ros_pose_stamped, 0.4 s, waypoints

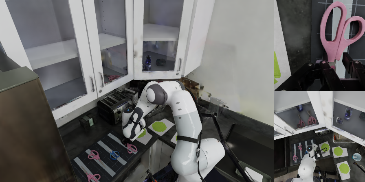R 529 68 21, -1 6 -100, -31 95 6, 34. Camera -211 460 1067, 71 -46 -54, -55 -84 0
pose: {position: {x: 0.5286, y: 0.0677, z: 0.0208}, orientation: {x: 0.157, y: -0.987, z: -0.029, w: 0.002}}
gripper: {position: 0.0335}

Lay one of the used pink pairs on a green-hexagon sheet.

pose: {position: {x: 0.5298, y: 0.0690, z: 0.0300}, orientation: {x: 0.152, y: -0.988, z: -0.028, w: 0.004}}
gripper: {position: 0.0000}
